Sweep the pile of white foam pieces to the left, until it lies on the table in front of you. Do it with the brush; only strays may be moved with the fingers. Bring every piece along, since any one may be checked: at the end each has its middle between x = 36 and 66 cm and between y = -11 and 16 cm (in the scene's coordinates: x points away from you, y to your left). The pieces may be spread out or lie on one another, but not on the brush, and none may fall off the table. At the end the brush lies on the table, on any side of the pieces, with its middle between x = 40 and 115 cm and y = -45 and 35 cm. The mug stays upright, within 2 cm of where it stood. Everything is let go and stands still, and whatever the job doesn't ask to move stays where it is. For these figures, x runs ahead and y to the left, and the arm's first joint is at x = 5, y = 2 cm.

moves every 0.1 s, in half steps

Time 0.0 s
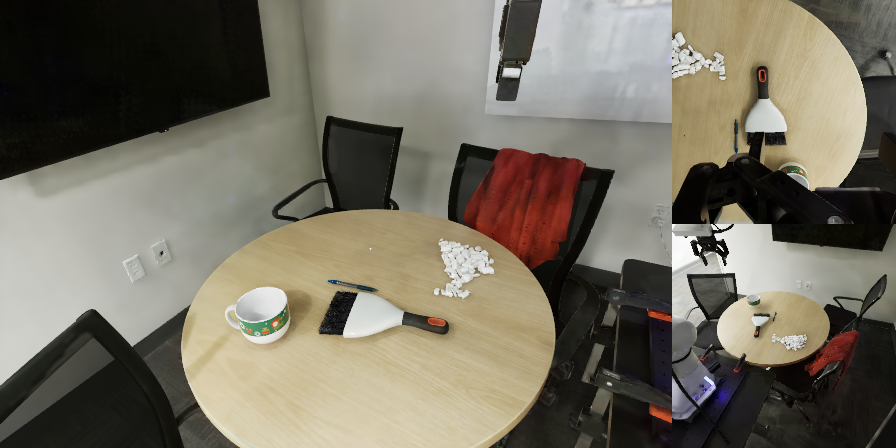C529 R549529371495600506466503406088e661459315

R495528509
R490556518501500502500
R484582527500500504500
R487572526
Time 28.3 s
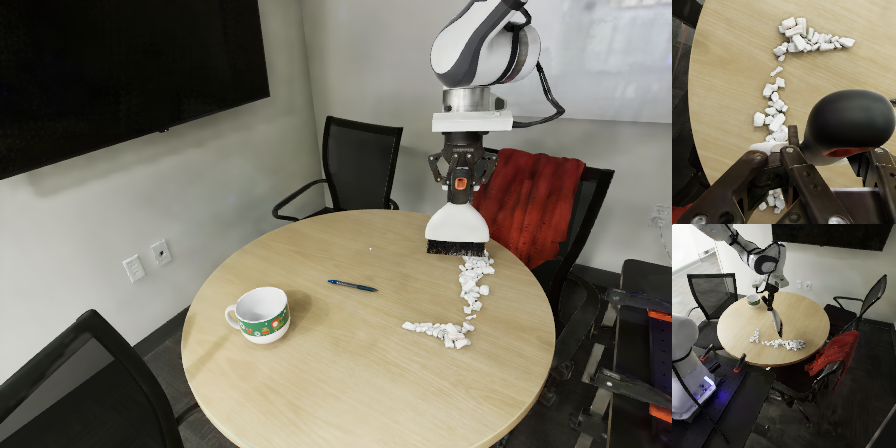C529 R556593427495598481404500527039e610465351

R512524585495502504490
R516526594495504504490
R510524579495502504490
R511526583495502504490
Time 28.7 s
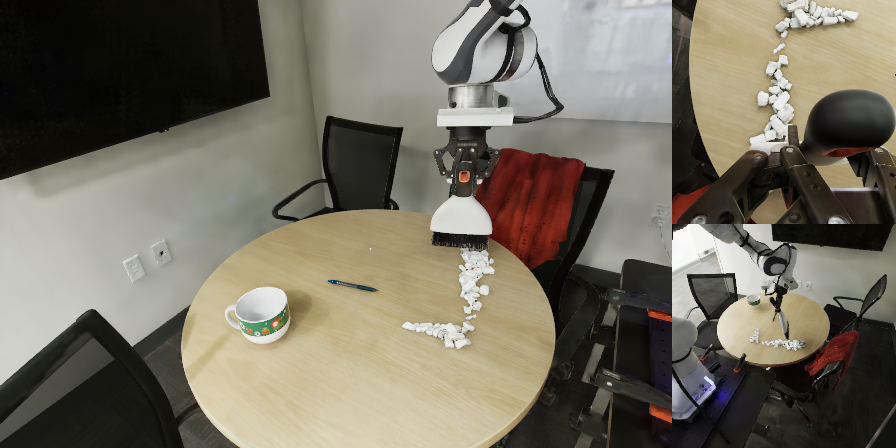C529 R562594439494598481405500530039e607469357

R512528585495502504490
R515528594495502504490
R510528579495502504490
R510530584495502504490
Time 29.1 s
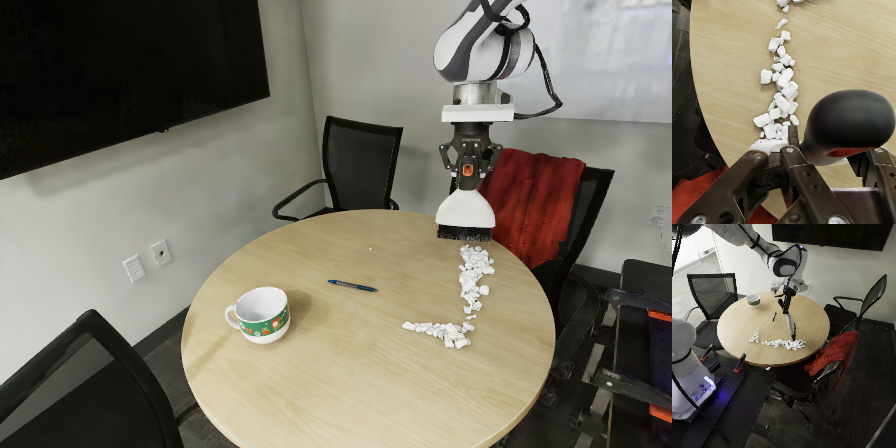C529 R567596449494598480406501533039e605473362

R510530585495502504490
R513532595495502504490
R506530581495500504490
R508532584494500507490
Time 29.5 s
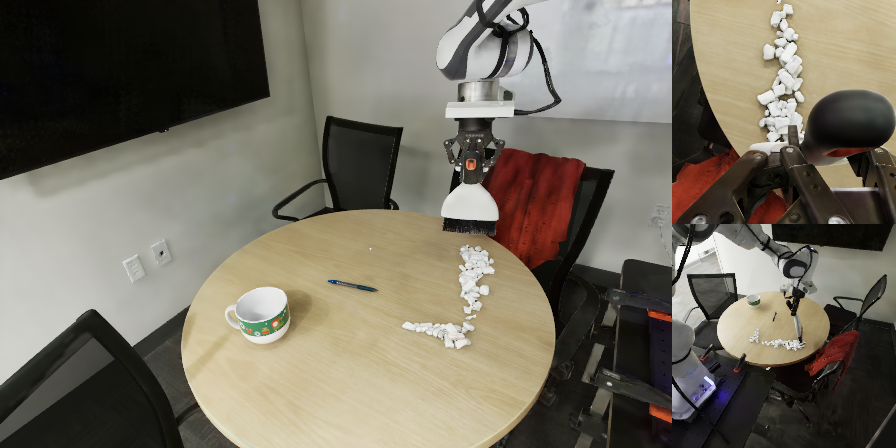C529 R573597460494598480407501536039e603478369

R507534587494500507490
R511534596494502507490
R506534581496500506490
R504546580493502508490
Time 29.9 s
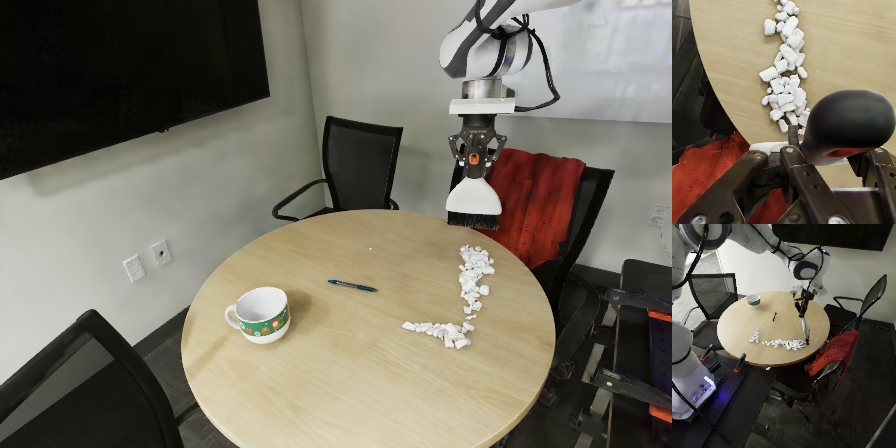C529 R578598471493598479408502539039e603485377

R499558580490504511490
R500568586486506513490
R500578581488506512490
R496584572488504512490
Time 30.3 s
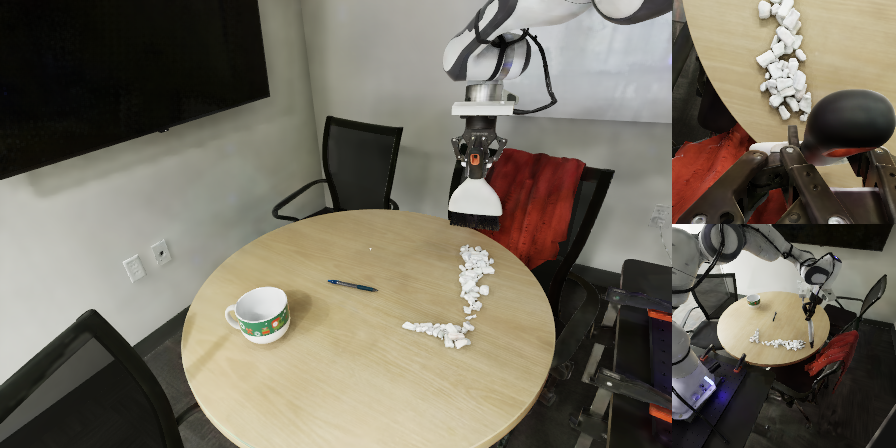C529 R583603480490596475410502544039e605494385

R482578548492502510490
R470568527495498509490
R455546492497496508490
R442530465497496508490
